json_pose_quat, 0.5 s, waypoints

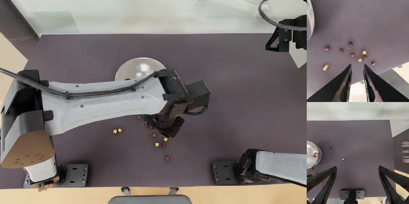R 279 -357 310, 47 0 -88, 0 -100 0, 98. L 133 -38 88, 0 2 -100, -57 -82 -1, 29. Camera -33 -2 617, 45 -2 -89, -2 -100 1
{"right": {"position": [0.279, -0.357, 0.310], "rotation": [0.002, -0.970, 0.001, -0.242], "gripper": 0.098}, "left": {"position": [0.133, -0.038, 0.088], "rotation": [0.009, -0.954, 0.300, 0.005], "gripper": 0.029}}

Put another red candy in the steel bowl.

{"right": {"position": [0.279, -0.357, 0.311], "rotation": [0.001, -0.970, 0.001, -0.243]}, "left": {"position": [0.057, -0.058, 0.047], "rotation": [0.010, -0.957, 0.289, 0.004], "gripper": 0.030}}
